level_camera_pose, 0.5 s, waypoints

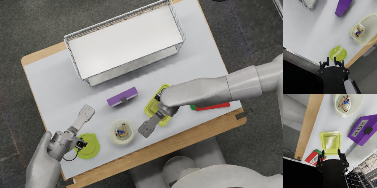R 94 1264 60, -1 100 0, -79 0 61, 58. L -246 1304 -70, 4 100 6, 86 -1 -51, 21. Camera 1378, 0 100 8, 100 0 0
R524816265499600500421500561058 L439826233504600506586499449021

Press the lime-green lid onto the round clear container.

L436831230501600502587500450020
